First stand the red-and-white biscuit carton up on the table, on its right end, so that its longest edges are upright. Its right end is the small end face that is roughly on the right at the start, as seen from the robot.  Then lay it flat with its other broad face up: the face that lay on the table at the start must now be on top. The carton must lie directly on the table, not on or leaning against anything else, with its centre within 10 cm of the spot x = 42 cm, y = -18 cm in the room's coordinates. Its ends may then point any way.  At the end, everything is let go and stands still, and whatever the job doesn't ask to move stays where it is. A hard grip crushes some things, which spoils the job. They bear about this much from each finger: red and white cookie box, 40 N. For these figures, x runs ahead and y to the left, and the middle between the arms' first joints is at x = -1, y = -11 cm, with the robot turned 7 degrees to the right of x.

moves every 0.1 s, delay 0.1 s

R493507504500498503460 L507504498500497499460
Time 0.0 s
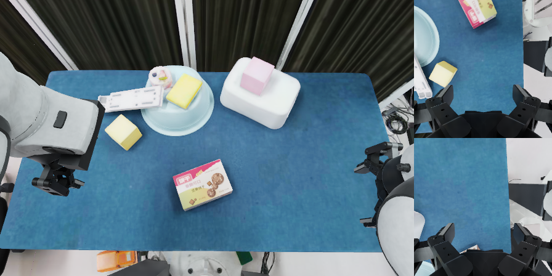C569 R573617267501600498490498401085e557529152 L444613283499600502488502401085e433530164

R486514507499497505460 L513508496500493499460
R472529515499493511460 L526522493500487498460
R461542523499490515460 L536535490500483497460
R453554528498487519460 L540550487500482497460
R449561530498486521460 L538559486500481497460
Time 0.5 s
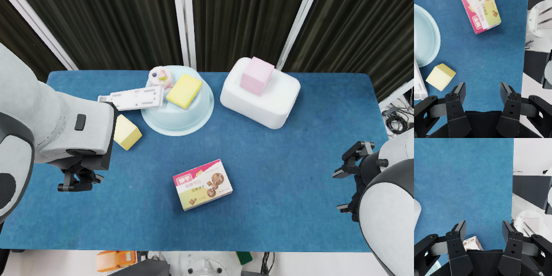C569 R564623271491600497497496400048e559527159 L451618282501600503500503400046e434530164

R448564531497486521460 L534565487499482497460
R448564532497486521466 L531568488499483497469
R449563534497486521475 L528569490499485497479
R450561537498486520485 L526570491499485498489
R451561539498486520494 L525571491498486498500
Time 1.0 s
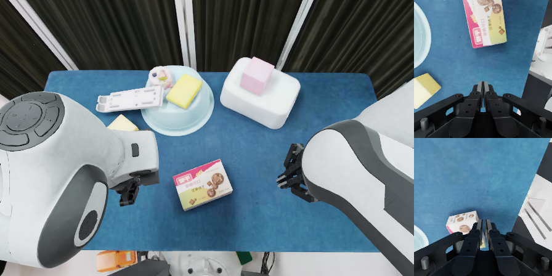C569 R543644280465593489517495402003e563522186 L463640278505600504520503402002e436527171

R451563540499486520500 L524571491498487498500
R457558538499487517500 L521565492498489498500
R463552534499488515500 L519558493498491498499
R471539526499491512499 L514545495498493499499
R477526520499493510499 L511534496498494499499
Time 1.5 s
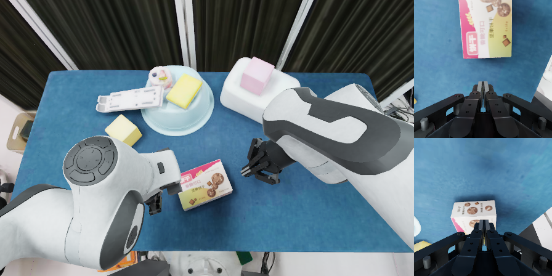C569 R526664290448583480533498406001e557528216 L470662276506600505532503405001e440523189

R485514513499496507499 L508521497498496499499
R491505508500498505499 L506512498499497499499
R495500505500499504499 L506506499
R497497502500499504499 L505503500
R497497501500499503499 L505503500
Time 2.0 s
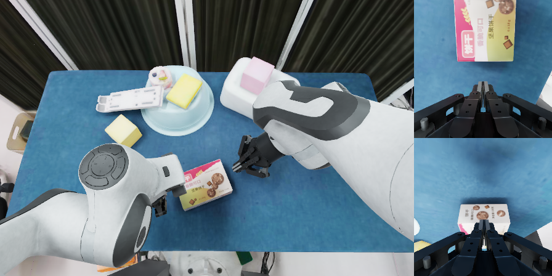C569 R522670294445580477537499407001e555533226 L471668275507600504535502406001e442522198

R498498501500499503499 L505503499
L504504499
L503503499
L502502500
hold
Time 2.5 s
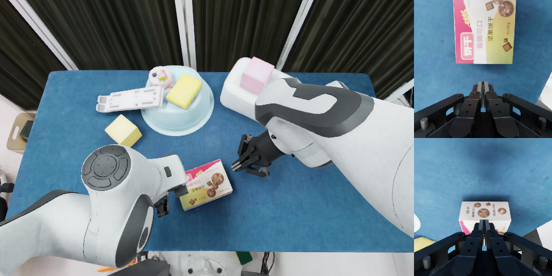C569 R521669294443579477538500407001e555533226 L472668275507600504536501407001e442522199

hold
hold
hold
hold
hold
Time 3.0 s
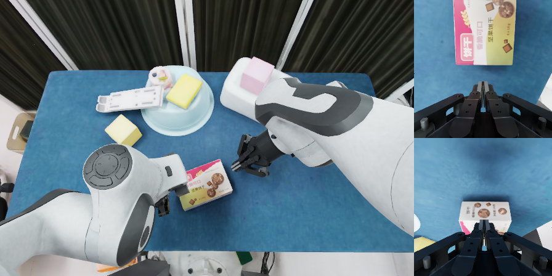C569 R521669294443579477538500408001e555533227 L472668275507600504537501407001e443522201

hold
R497506496 L501513499
R493512492500502500499 L502526498
R490516491 L504536498
R490519491 L505541497
R493519493 L508534499
R494518494502500497499 L510525502
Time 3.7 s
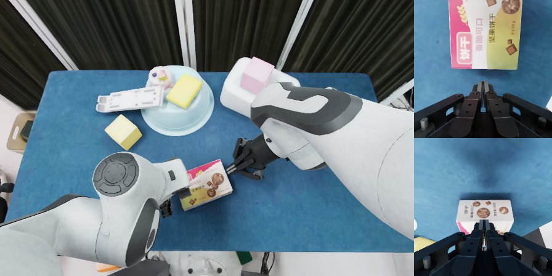C569 R518672292441577476537500407001e554534229 L473676275507600505537502407001e445523211

R495517495502500497499 L514514506
R494516495502500497499 L516506508
R494513495502500497499 L518501508
R493513494502500497499 L518498508
R493512494502500497499 L513491506
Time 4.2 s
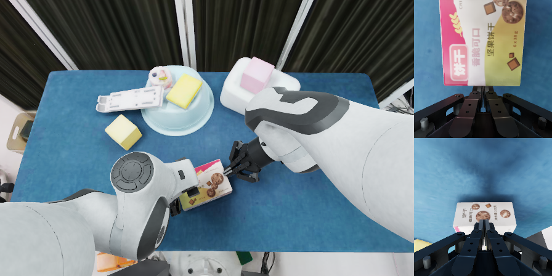C569 R516675292440577476537500407001e553535231 L478681276507600504537501407001e448525220

R493512493502500496499 L513483506500502498499
R496513494502500496499 L515471508502502495499
R499513495501500496499 L517460509504503491499
R502514496501500497499 L521454511506504488499
R503514496501499497499 L526452512508504486499
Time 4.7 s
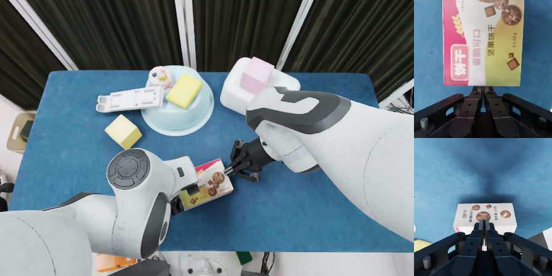C569 R517675293440577478536501407001e554535231 L479678276511599504540499408001e447524216

R504516496501499497499 L530453513508504486499
R504517495500498497499 L534456514508504486499
R503518495499498497499 L537460514507504486499
R503519494499498497499 L540464514506505487499
R503519494499497497499 L544468514503505490499
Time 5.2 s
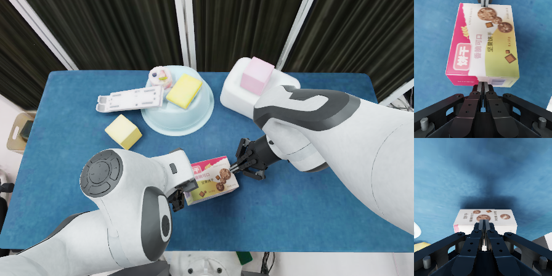C569 R521676295440578480534502406001e555536231 L484666280524596513540502408001e443522204

R503519493498497498499 L549472515501505492499
R500500500500500500499 L500500500500500500499
R500500500 L500500500
R498499498 L495505495
R498499498 L495505495
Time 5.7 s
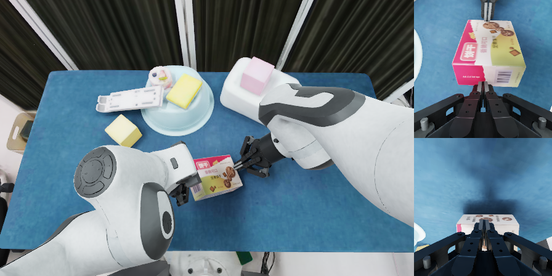C569 R523677297440578482533503406001e556536232 L487661283528595516540504409001e442522201

R498500498 L496503496
R498500498 L497502497
L497501498
L497501498
L497500499
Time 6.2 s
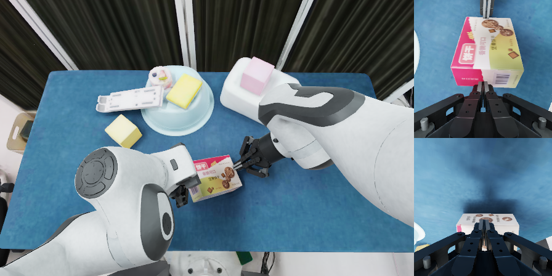C569 R523676296440578481534503406001e555536232 L487662282527595516540503409001e442522201

L498500499
hold
hold
hold
hold
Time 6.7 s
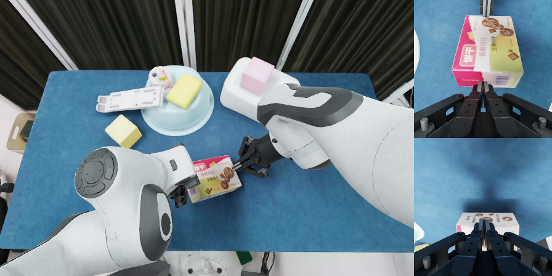C569 R522676296440578481534503406001e555536232 L486662282526595515540504408001e442522201

R499504498499498498499 L507498501499502498499
R495507496497495497499 L513497503498504497499
R496509497497495497499 L519493507498504496499
R497512497497496497499 L523489510500504495499
R500512498497497498499 L527486513500503496499
R502513499497498498499 L532484515501503496499
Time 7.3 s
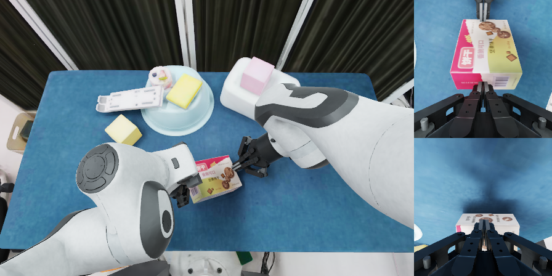C569 R522677296442579480536503407001e555537233 L488661282528595513539501408001e442522201

R503514499497497499499 L537484516500502497499
R503514500497497499499 L539486516500501497499
R503514500498497499499 L540489516
R503514499498497499499 L540493515
R504514499498496500499 L539497514
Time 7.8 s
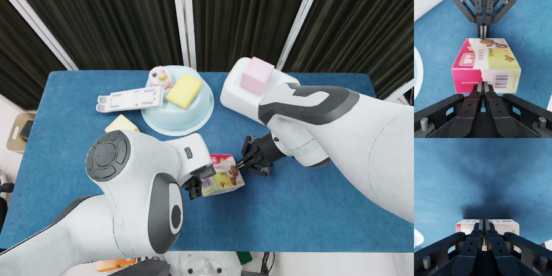C569 R525679298442579480535502406001e555538234 L497654286531594515537502407001e442522199

R504513500498496500499 L537501513
R507512501498496500499 L535503512498501499499
R510510502498496500499 L532505512
R516504505498496500499 L530507511497501499499
R522498507499496501499 L529508510497500499499
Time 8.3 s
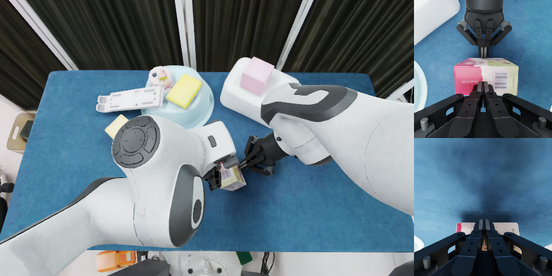C569 R528681298443579479535501406001e556539236 L508649290533593516537503407001e444522202

R526491510499497501499 L525510509497500500499
R527487511 L521512507
R525486510 L516512506
R521487508 L513513505
R517488506 L510513503
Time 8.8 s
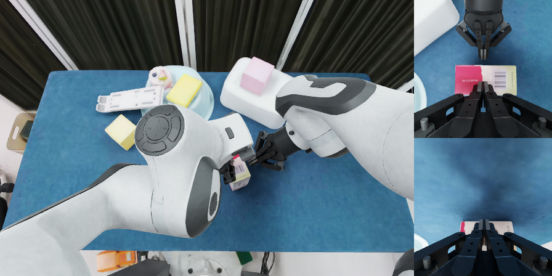C569 R536679301442579478536500407001e558540237 L515648293534593516537502407001e446523206

R514489504 L508513503
R512489503 L507513502
R512489503 L507513502
R512489503 L507513502
R513489503 L507513502
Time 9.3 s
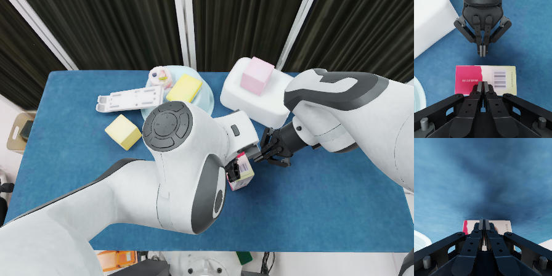C569 R539677303442579478536501407001e559540237 L518648294534593515537502407001e447523208

R511490502 L505513502
R509492500 L504513501
R507493499 L503513501
R505494499 L503513501
R505494499 L502513500
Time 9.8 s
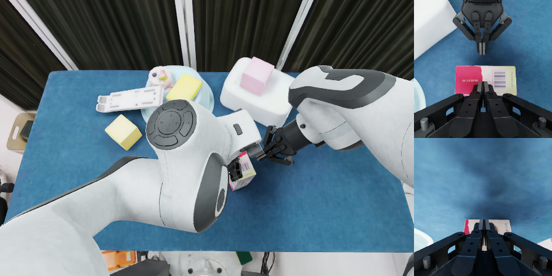C569 R541676304442579478536501407001e560540237 L519648294534593515537502407001e448523208

R505494499 L502513500
R505494500 L502513500
R503496500 L502513500
R501498500 L502513500
L502513500
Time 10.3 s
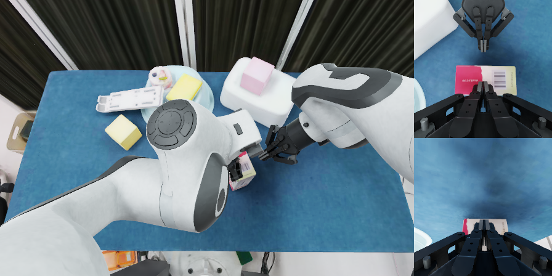C569 R542674304443579477538500407001e561539236 L519648294534593515537502407001e448523208

R497501500 L502513500
R498501500 L502513500
L502513500
L502513500
L502513500
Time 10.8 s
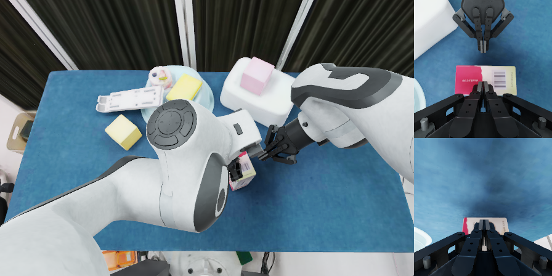C569 R542674304443579477538500407001e561539236 L519648294534593515537502407001e448523208

L502513500
L502513500
L502513500
L502513500
R501496500500503498540 L501505500
R501490500499507496540 L500498500
R503478500497515493540 L493482499
R504468499497522489540 L487466497498502501499
R505459497497527486540 L471458496499504503499
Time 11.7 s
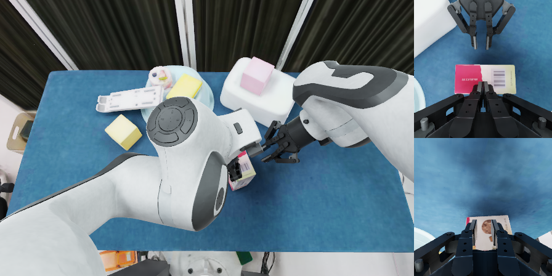C569 R542671305443580479529496405026e561537233 L518647294533594513536501407001e447523206

R505454494496530485540 L457456495500506504499
R503453491496531485540 L444462494500507506540
R503455489496532485536 L437469491500508507540
R499461487496533485527 L435475489500510508540
R496466486496533485518 L436477488500511507540
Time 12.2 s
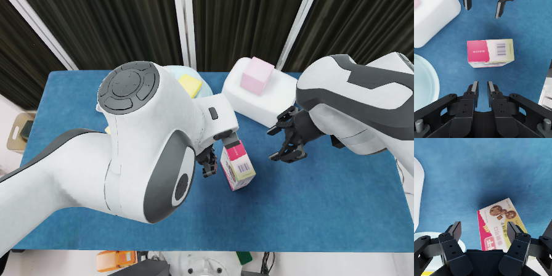C569 R544655306454588492491486401071e560528217 L501634292525596509530501405019e440522192

R490472485496533485509 L437477488500511507540
R485477484496533485500 L438477489500511507540
R479483483496533486500 L439477489500512506540
R475487483497533486500 L440477489499512506533
R471492482497532486500 L441477489499512506524
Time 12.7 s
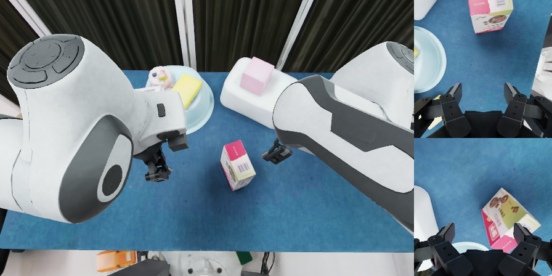C569 R540645303471596500449485415085e560523202 L476627289514599504520501402066e436525179

R469496482497532486500 L442477490499512506515
R467499482497533487500 L443477490500512506505
R466501483497533487500 L443477491500513506500
R469502485498529488500 L451479493500512504500
R473502487498525490500 L458481494499511503500
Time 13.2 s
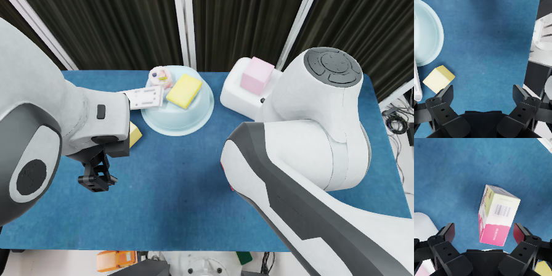C569 R528643297491600501417493444085e558523196 L452620285502600501509501400085e435528169

R481501490498519493500 L471484497499509501500
R488500492498514495500 L481488499500508500500
R494500496498508497500 L492491501500507499500
R496500499499504499500 L498494502500506498500
R497500500 L502495503500505498500
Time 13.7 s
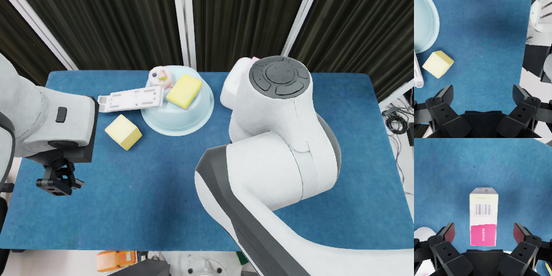C569 R522644294500600501408500462085e556523196 L441616283497600500503500400085e435529166

R497500500 L502495503500504498500
R498501499 L503495503500504497500
R498501499 L503495503500504497500
R498501499 L503496503500503497500
R498501500 L504498502500502498500
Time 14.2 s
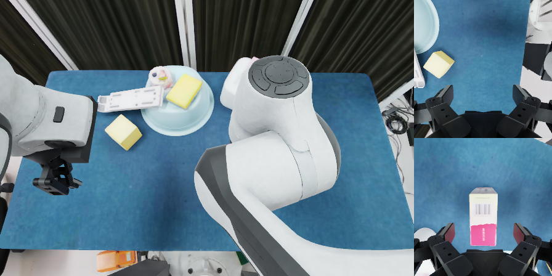C569 R522643294500600501407500463085e556523196 L440615283497600501501501400085e435529165

L505499501
L505501500
L504501500
L503501500
hold
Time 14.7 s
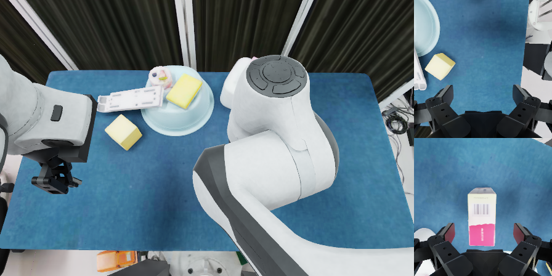C569 R521644294500600500407500463085e556523196 L441615284499600501499501400085e434529165

hold
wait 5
R499508500
R499517500
R499524501
R499526502
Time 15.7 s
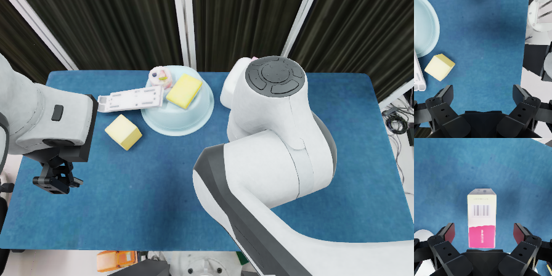C569 R521645294500600499407500463085e556523198 L441615284499600500500500400085e434529166

R499525503
R499518503
R500514502
R500512502
R500511501
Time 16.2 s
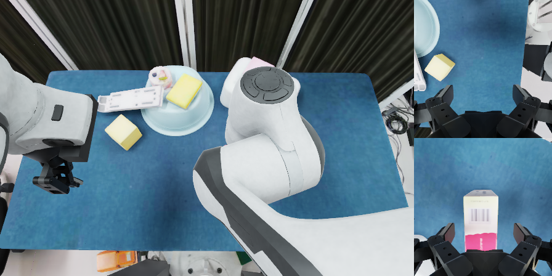C569 R521652294500600497407499463085e554524203 L441615284499600500500500400085e434529166

R501512501
R501513500
R501513500
R501510501503501500460
R501507501503501500460
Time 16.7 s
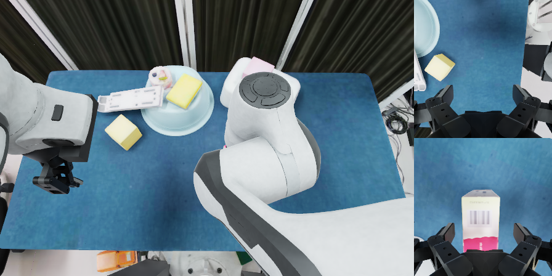C569 R521655294501600497407499463083e554524205 L441615284499600500500500400085e434529166

R501504501503501500460
R500503501503501501460
R500503501503501501460
R501503500502500501460
R501503499501500500460
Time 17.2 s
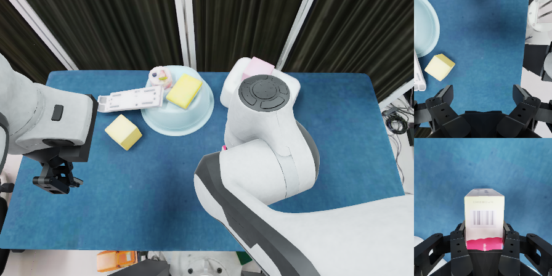C569 R521656294500600499407500463043e554525206 L441615284499600500500500400085e434529166

R502503499501500500460
R502503499501500500460
R502503499501500500460
R502503499
R502503499
R502503499
R502503499
R502503499
R502503499
R502503499
R502503499
R502503499
R502503499
R502503499
R502503499
R502494499500501503490
R502484499499502505490
R502477500497505511490
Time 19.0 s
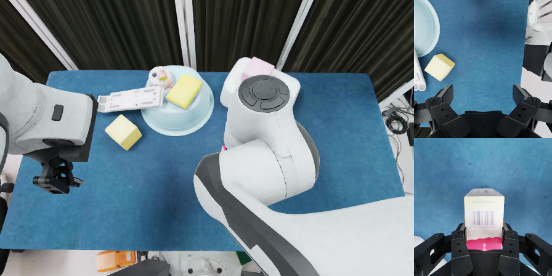C569 R520656295500600499407500464042e554524205 L441615284499600500500500400085e434529166

R502470501495507517490
R503470501493508522460
R503472501493508525460
R501479502493508527460
R498484502494508528490
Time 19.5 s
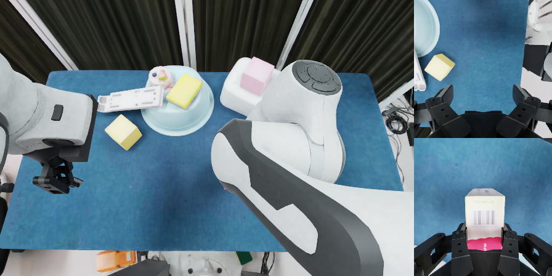C569 R522651296478597495405478476040e556524203 L441615284499600500500500400085e434529166

R496490502494507529490
R494495504495507529490
R494502505496507529490
R494507507497507530490
R493513508499508530490
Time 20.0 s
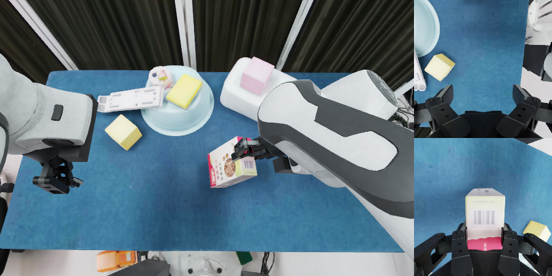C569 R523651296447585494416447492040e559525206 L441615284499600500500500400085e434529166

R493517510500508531490
R493520511501507528490
R493521511502506525490
R493516513503503519490
R491510514504501515490
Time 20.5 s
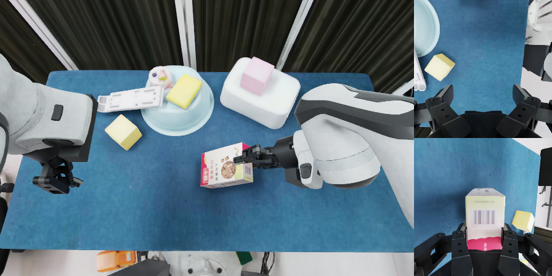C569 R524662295425566499434425503040e560529219 L441615284499600500500500400085e434529166

R491501515504500511490
R490498514504500507490
R490496513504499506490
R490496512504499505490
R490496512504500505490
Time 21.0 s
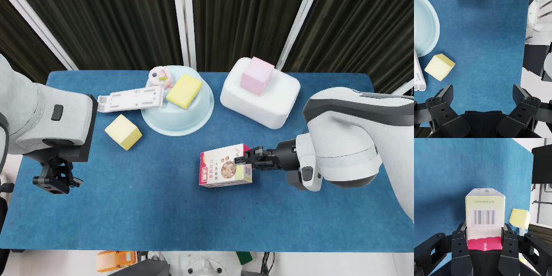C569 R524664296421561501439421504040e561531224 L441615284499600500500500400085e434529166

R490496512503500505490
R491496509503499504490
R494496506502499503490
R496495503
R499495501
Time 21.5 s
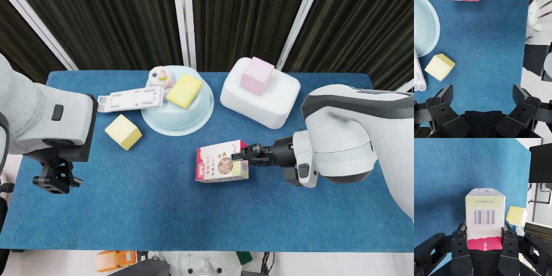C569 R522664299419558502442419501040e561532226 L441615284499600500500500400085e434529166

R500495499
R501496498
R501496498
R501496498
R502497498
R502497498
R501497498
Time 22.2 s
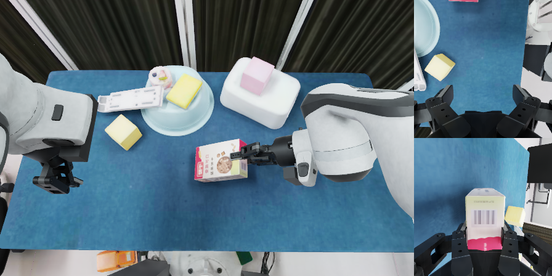C569 R522664299418557502443418501040e561533227 L441615284499600500500500400085e434529166

R501497498
R500498497
R500499497
R500500497
R500501498
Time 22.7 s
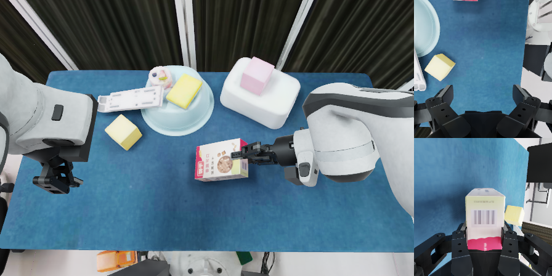C569 R522663299418557502443418501040e561532226 L441615284499600500500500400085e434529166

hold
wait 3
R500504500
R500507500
R500507500500500500540
R500507501500500500540
